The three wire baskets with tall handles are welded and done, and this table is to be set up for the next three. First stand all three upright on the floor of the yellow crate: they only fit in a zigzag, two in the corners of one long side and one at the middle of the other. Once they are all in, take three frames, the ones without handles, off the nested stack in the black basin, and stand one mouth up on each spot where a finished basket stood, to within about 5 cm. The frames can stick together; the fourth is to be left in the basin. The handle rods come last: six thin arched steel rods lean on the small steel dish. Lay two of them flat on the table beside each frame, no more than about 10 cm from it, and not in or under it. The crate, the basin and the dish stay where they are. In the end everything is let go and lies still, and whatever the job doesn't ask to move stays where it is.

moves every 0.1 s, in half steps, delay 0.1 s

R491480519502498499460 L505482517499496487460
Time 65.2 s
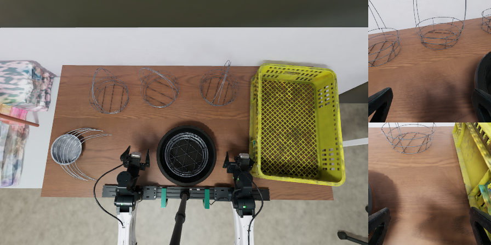C577 R571744264506549587600499494092 L446740270511535593598510484091

R483462537504498498460 L510462535495494474460
R468428570506498498474 L520434563491488452474
R465390593510500498491 L527396584492482434492
R465370614515506500500 L531378604495476422500
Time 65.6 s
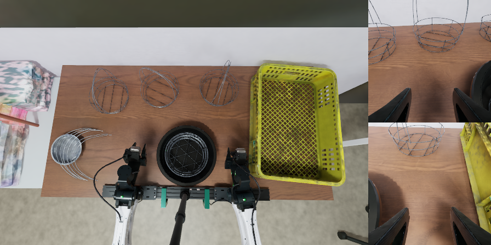C577 R565738274502550587600497500045 L449734279515538591599491487044

R469376622517512499500 L529386611493472416500
R470390630518518501500 L528402618492470414500
R473398637518524501500 L527408627492468412500
R475404643520528502500 L527414632492466412500
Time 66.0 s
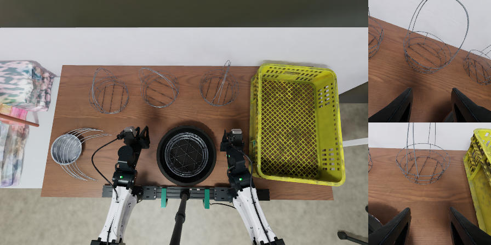C577 R558724295506547588600495496044 L454722298518539591588453503044

R477406646520530502500 L529416635493466412500
R478404648521532504500 L529416635494466414500
R476404649521532504500 L529414635494466414500
R480410649523532503500 L529422637496466417500
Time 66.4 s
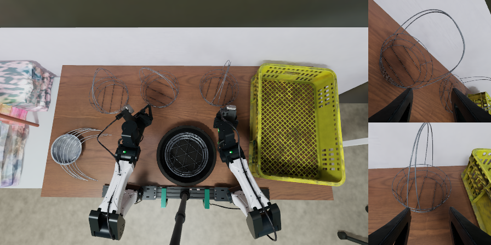C577 R553715320518542589598494483044 L459714321518539590559422522044

R484418648523530503500 L529432637493468421500
R498444620517522504500 L525458615495476441500
R509468594512516504500 L520476594499484461500
R513476551510510502500 L512482554501490478500
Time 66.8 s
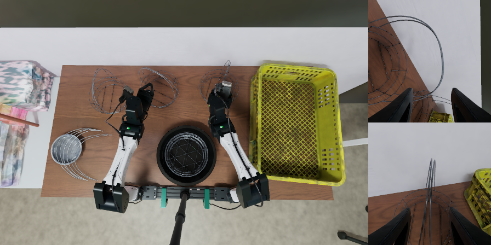C577 R549708341525536590597496474044 L463711340518538591529410532044

R516476528508510503500 L508476529505494487500
R514472514510508502500 L506468515508498492500
R512468512510508502500 L506464515509498496500
R512474512508506503500 L506466515508500499500
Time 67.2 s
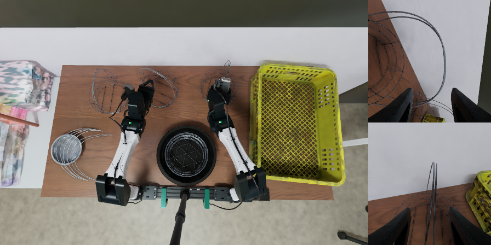C577 R549709343527536589596495473044 L463711342518539590524409534044

R510472513508506503500 L505466513508500499500
R508478510508506503500 L506476508506500500500
R507488506505504502500 L504492505
R503498503 L502498504
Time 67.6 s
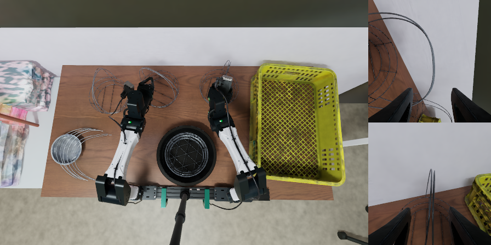C577 R550706344528533590596497471044 L464708344518536592524408531044

hold
hold
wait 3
R505504513 L502506514
R512508528 L503512527
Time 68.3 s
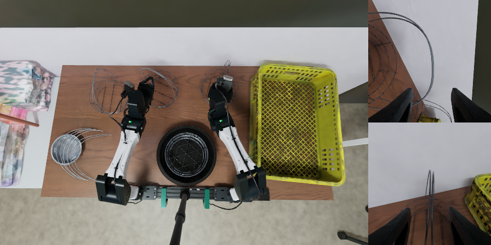C577 R551706345529533590595498470044 L464708344518535592523408531044

R520520552 L506526552
R523530571 L510536570
R518532573 L510536572
R513528566497494499500 L508530562
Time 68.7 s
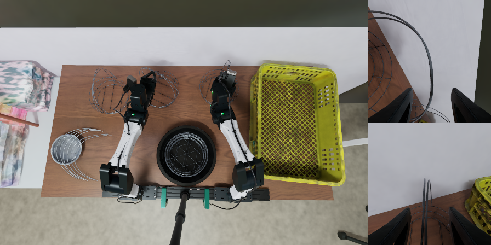C577 R557710357532533589594499466044 L466714357518536592524408532044

R501516545499492498500 L506514541
R495506530499492498500 L503504527
R491502515498492496500 L501500513
R490502508498492496500 L500502506
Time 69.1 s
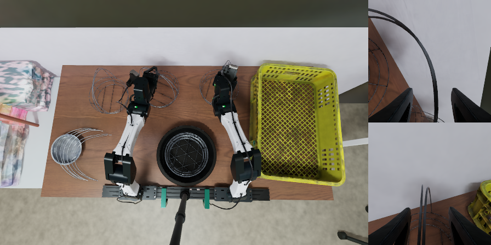C577 R558711362532532589594500466044 L467715361518536592524408531044

R491506504497492497500 L499504503
R491506504497492497500
R491506504497494497460 L498504501498500501460
R491506504497494497460 L498504501498500501460
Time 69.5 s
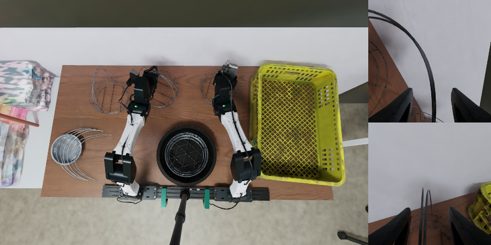C577 R558711362532531590594499467014 L467714361518535592523408531013

R492506501497494499480 L498504501498500501480
R494508500497496499493 L497510499497500503493
R496506500497498499493 L497510499497500503494
R496506500498498501493 L497510499497500503494
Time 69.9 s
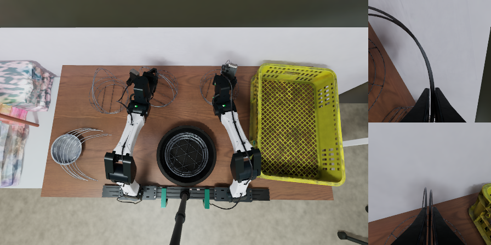C577 R558711362531532590595498468007 L467714361518535592523407530006

R498486496 L498496496
R499466492 L498482494
R500414478 L498460490
R502364469 L496440486
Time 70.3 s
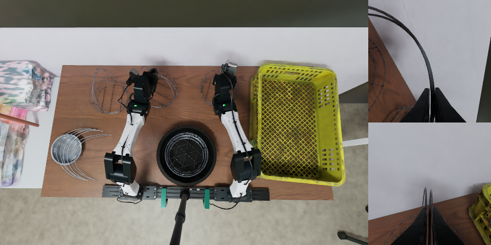C577 R557710362530536589595496470007 L467713361518538591524409534006

R504334464510502502493 L497442488
R505306461519502503493 L498444490508500499494
R505332465524502505493 L499446492512500497494
R504372472524502505493 L499446492512500497494
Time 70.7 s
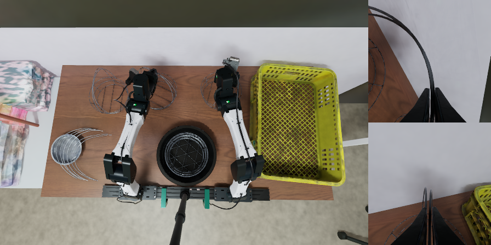C577 R557695359529539587595495471007 L467713360517541590525410537006

R503418477517502504493 L501446491512500497494
R502444480512502502493 L501446491512500497494
R503448481512502502493 L499448492512500497494
R503446481512502502493 L499450492512500497494
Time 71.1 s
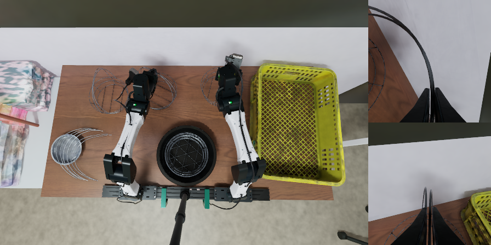C577 R557691359529537588595496471007 L467710360517539590524410535006

R503448481512502502493 L500460494510500498494
R502454484510502502493 L501478497
R502470490507502501493
R503490497 L501508502
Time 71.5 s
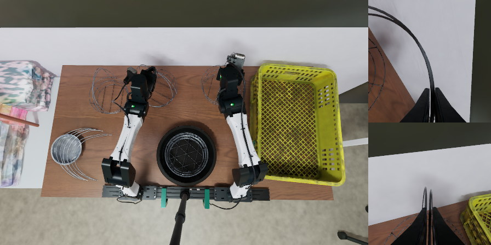C577 R558684356528533590596498470007 L467706359518536592524408531006

R503504501 L499508503
R502506504 L501508502
R502506504 L501510502
R502506504 L501508502
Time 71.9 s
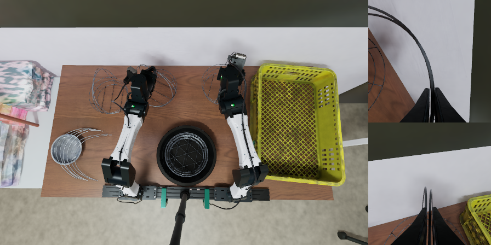C577 R558684356529533590595498470007 L467705359518535592524408531006

R499506503 L501508502
R499506503 L501510502
R499508503 L499508503
R499508503 L499508503
R499508503 L501508502
R499508503 L501508502
R501508502 L501508502
R499508503 L501508502
R499508503 L499508503
R499506503 L499508503
R499506503 L501508502
R510492483 L519508494497504499494
R522476465 L538506488497508499494
R540448431499498498493 L582506474498516494494
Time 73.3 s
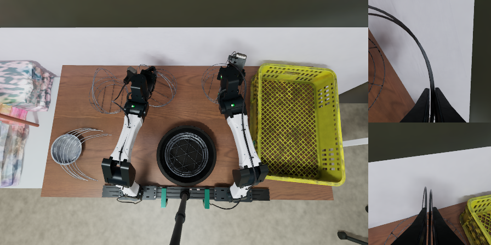C577 R558684356530533590595498469007 L468705359518535592524408531006

R561418398 L619504459499524492494
R588402394506498498493 L643502449498528490494
R598406403509498496493 L647504443496528491494
R611444428503500497493 L645496442495528493494
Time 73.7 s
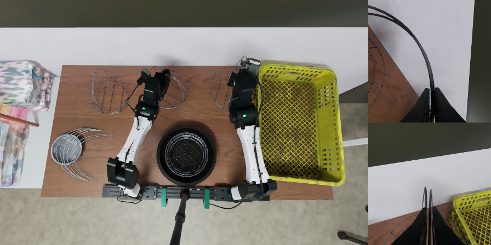C577 R572669341532529590594500466007 L490705353532534588525407527006

R618486451494502496493 L641492443496528495494
R628512475490504496493 L618498455498522496494
R632520484490504496493 L596498471503518497494
R635518487492504497493 L554522488501508497494
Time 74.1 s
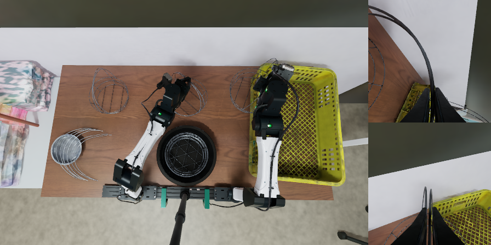C577 R597664334541528587590500457007 L512706345546535582528407524006

R636516493492502497493 L522540500
R637514501493502499493 L503548501
R637508506495502498493 L497562497494500502494
R635502502497502497493 L496564495491500504494
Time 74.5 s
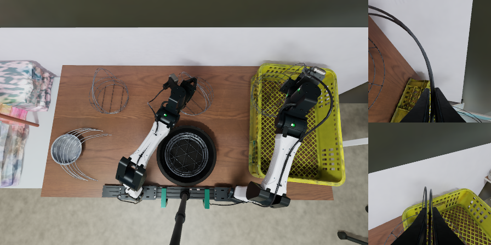C577 R623666332550530581586499448007 L515708345547531582526406520006

R634500498497502497493 L498556496491500504494
R610522510497500499493 L498542494493500503494
R587546520 L498536494494500502494
R542590543497490499493 L498534494494500502494
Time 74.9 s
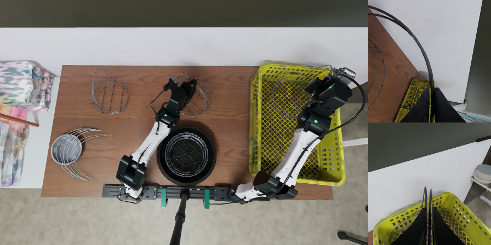C577 R647670333556528578582499442007 L515711345547532582526406521006

R513620557497486499493 L498532494493500503494
R490652563490484502493 L496532495493500503494
R481672569485484506493 L496530495493500503494
R463654578485486506493 L498528494494500502494
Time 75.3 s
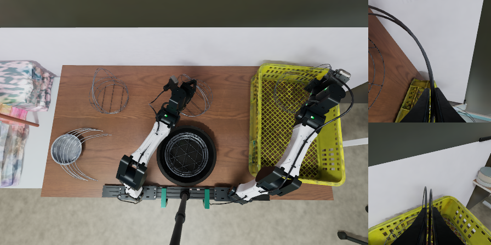C577 R650685340555525580583499444007 L515712345547533582527406522006

R446630583489488505493 L498518496
R447600565493492503493 L499510498498500501538
R459584547493496503493 L500502500500500500538
R481576521493500503493 L500502500498500501524
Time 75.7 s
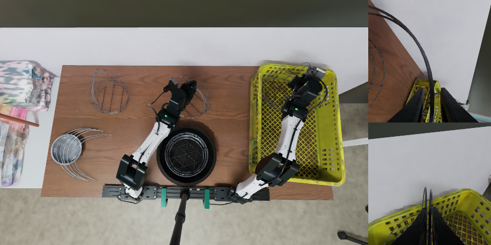C577 R642699352549528583586498450007 L515714344547534581528407523043

R494572507493502503493
R493564503493500503493
R491560504491498504493
R489550505491496504493
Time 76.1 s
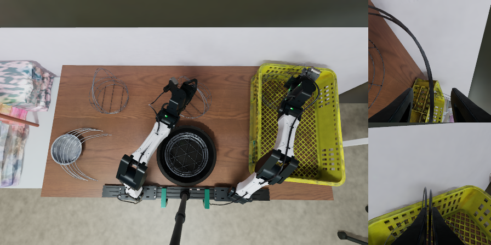C577 R642704352551528582585498448007 L515714344547534581528407523043

R489540505493496503493
R489536505494496502493
R489536505494496502493
R487538505493496503493
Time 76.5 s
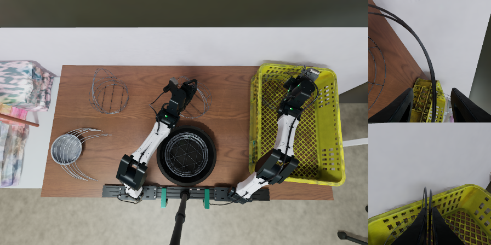C577 R642705352551527582585498448007 L515715344547535581528407524043

R487538505493496503493 L501496502
R489532505493496503493
R491522504 L503496501
R494508502498498501537 L503496501
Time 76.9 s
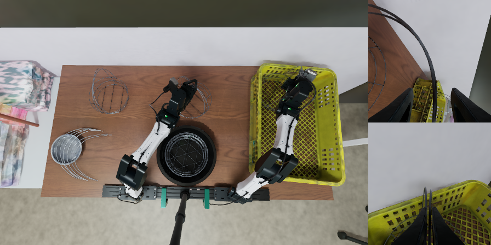C577 R641709353550530581586497448007 L515715344547535581528407524043

R496504500498498501537 L501496502
R497504499498500501524 L501496502
R499504498 L501496502
R499504498 L501496502
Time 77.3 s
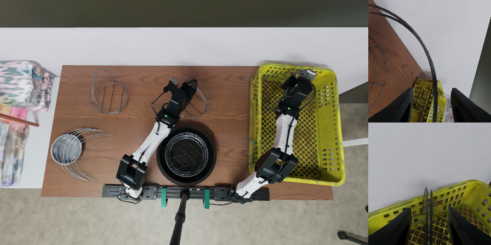C577 R641709353550530581586497449043 L515715344547535581528407524043

R499504498 L501494502
L501496502
hold
hold
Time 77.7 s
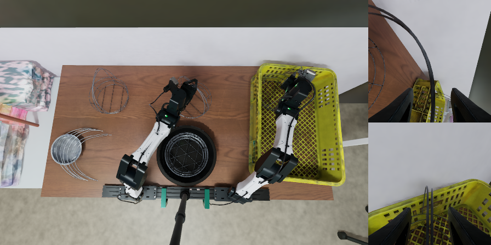C577 R641709353550530581586497449043 L515714345547535581528407524043

hold
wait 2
R495480493 L490492487
R492462486 L479484472
R480424474 L457470449
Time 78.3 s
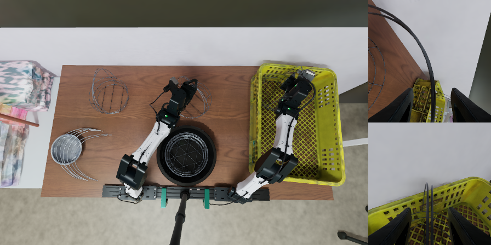C577 R641712352549534580586497449043 L515715344547535581528407524043

R469378463509498496500 L435456423501502502500
R435360449515492494500 L400446427510504513500
R405364440518488492500 L373450440517506525500
R372402432513480495500 L349476455520510543500
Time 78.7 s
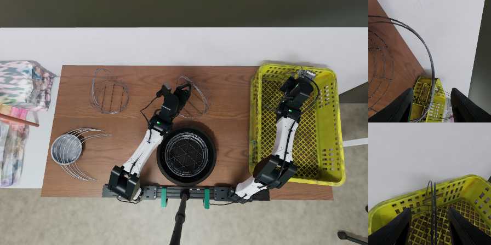C577 R632699345547534582587497452043 L501707335544535583531408522043

R356440430506476498500 L343496462521514556500
R351460430502468499500 L343502462524516562500
R351462430501462497500 L349500459524520563500
R350458431501452497500 L352498458523520566500
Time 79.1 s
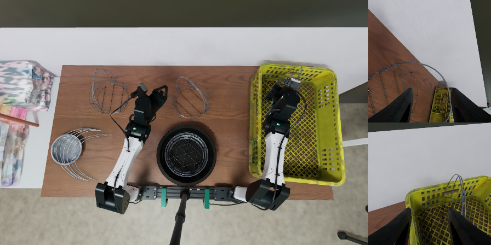C577 R604694333530535589595497469043 L469706333534538586558419513043

R344456433501444497500 L352498458523520566500
R339468448501436497500 L357498458522520567500
R337482462501432497500 L359502457520520568500
R332508486500428496500 L361502458517520567500
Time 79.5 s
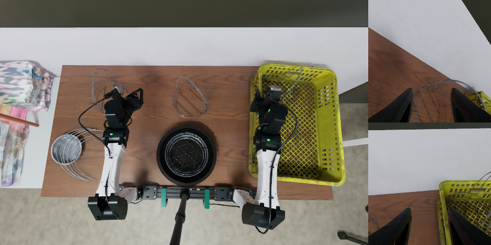C577 R582690325505536593600497495043 L443704330524539589578437506043

R330526502498424496500 L361502458517518567500
R330536513499424498500 L364498460515518567500
R331540521500424500500 L365492463515518567500
R330550524500424500500 L367490471515520567500
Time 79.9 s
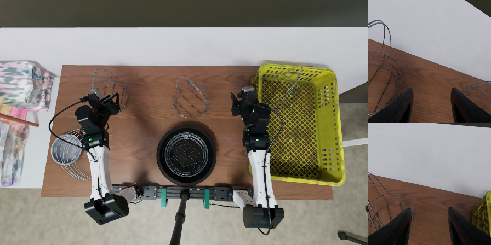C577 R551699328466540585593498538043 L412704324512540591594467503043

R329544522503426501500 L367486482515520567500
R356522519505436502500 L396498511511518558500
R385498516510448502500 L426508540509516548500
R434470513515468505500 L466514558508516534500
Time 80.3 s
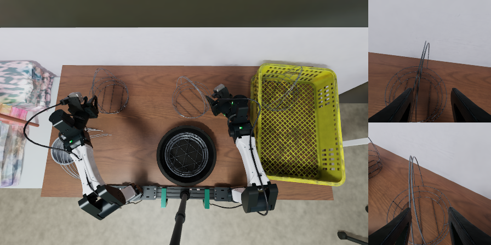C577 R530710331443543570578502562043 L395705327506539592600491498043

R464460508515480505500 L485516558505510522500
R486460508514490503500 L498504536505508513500
R491462510512492502500 L505492517504506509500
R494464511512494502500 L506486504505504507500
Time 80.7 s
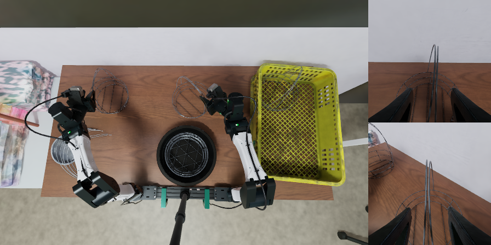C577 R527709331438541567574501567043 L391709334506539592600497495043

R494466511512496502500 L505484502505504507500
R496476506507498501500 L507490501504504505500
R500486504 L507490501504504505500
R500492504 L507492501
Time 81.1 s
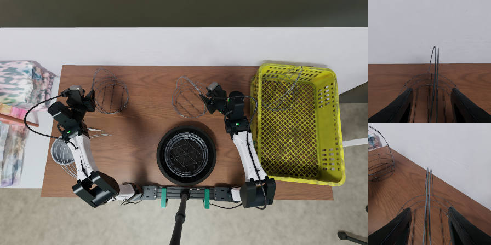C577 R526705332437538568573499569043 L391708334505538592600499495043

L506494500
L506494500
L506494498
L504496498
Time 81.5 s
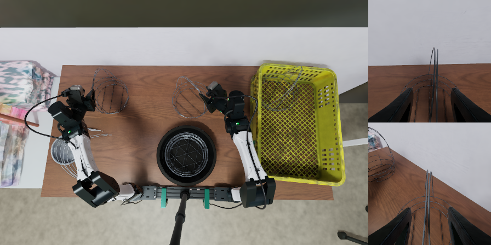C577 R526704332437538567573499569043 L391707334506537593600500494043

L504496498
L504496498
L501498497
L501498497
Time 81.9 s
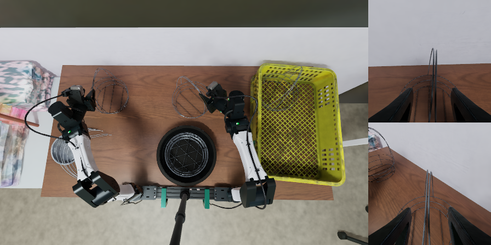C577 R526704332437538567573499569043 L392707334507537593600500493043

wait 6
R490506508 L503504512
R482514518 L502512525
R459528537 L505528554
R442538548 L502546582
R441538551 L496556588494496496500
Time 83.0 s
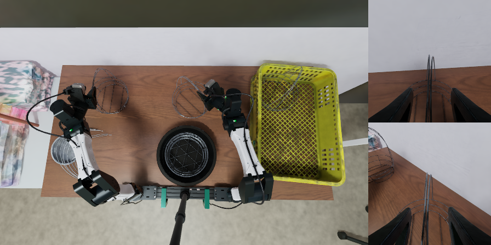C577 R520707337435537567571498570043 L395706340508534594599503490043

R450532547496502502500 L490558580491492495500
R469516535 L485538558494492496500
R480508524 L484524544497492497500
R489502511 L484518528497492497500
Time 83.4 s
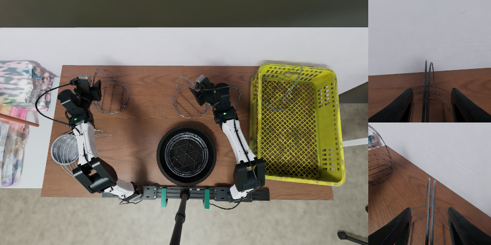C577 R514712343435538566571498570043 L395711349509536593600502490043

R494500507 L485520521497494497500
R495500504 L488522518497494497500
R494500502 L489524515496494495500
R494504502498504501460 L489526515494496496460
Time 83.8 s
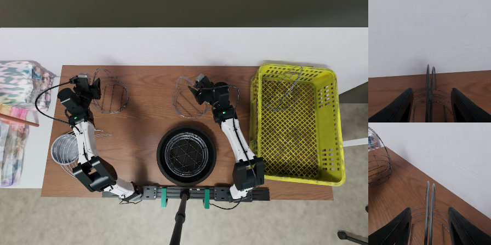C577 R514711344435537567571498570043 L395711350508535593600502491043

R496504502498504501460 L489528515494496496460
R496504502498502501480 L492524512495496498480
R497504499498500501493 L496522506495496498494
R497504499500500500494 L497522503495498498494
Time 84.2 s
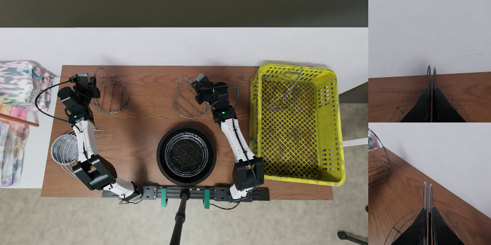C577 R514712344436537567572499569007 L394711352507535593600502492007

R497504499500500500494 L496522502495498498494
R497504499 L498522501
R499504498 L498522501
R499504498 L497522499
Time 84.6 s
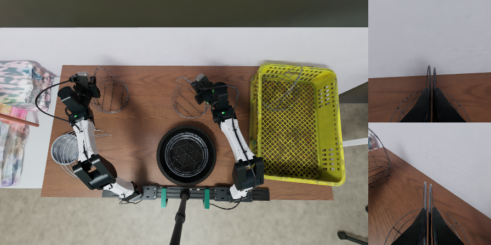C577 R513712344436537568572499569007 L394711352507535594600502492007

R499504498 L498520501
R500484496 L498508496
R502464490 L500494494
R507410480 L502472488
R511360469 L504448483
R514330466510500502494 L503450486
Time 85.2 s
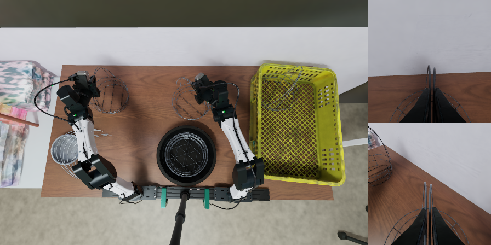C577 R513710343437545564572503569007 L394710352507538592600500493007

R515304468519500505494 L504456488
R513334473522500506494 L504458488508502503494
R512382478519500505494 L504458490508502503494
R512430482512500504494 L502458488508502503494
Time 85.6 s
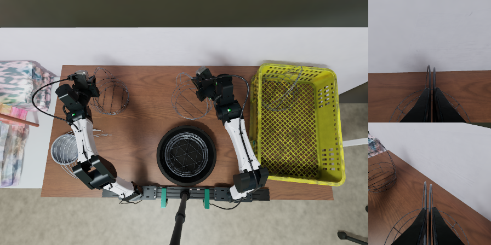C577 R514691341437541566572501569007 L394710352507540592600499493007

R513454484508500503494 L502458488508500503494
R511452485510500502494 L504460490508500503494
R511452485510500502494 L505460491508502503494
R509454485510498502494 L505460491508502503494
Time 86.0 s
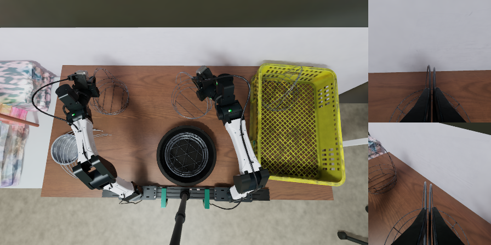C577 R514689340437540566572500569007 L394710351507540591600499493007

R507458486508498503494 L504464494508502503494
R502472490505498502494 L505470496505502502494
R503488497 L502484499
L501494502
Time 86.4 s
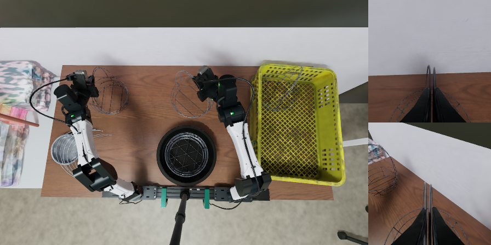C577 R514684338436537567572499570007 L395706350506538592600500493007

R503504503 L501496502
R504504505 L499496503
R502504506 L499496503
R502504504 L499498503
